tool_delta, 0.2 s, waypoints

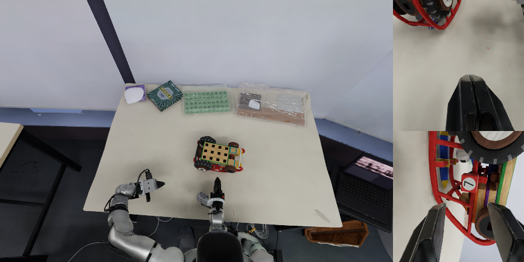R 93 947 246, 6 24 97, 1 -97 24, 40. L -153 910 227, 79 54 29, 20 22 -96, 0. Camera 1021, 0 88 48, 100 0 0

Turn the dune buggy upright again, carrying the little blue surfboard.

R500506501498500501499 L500500500
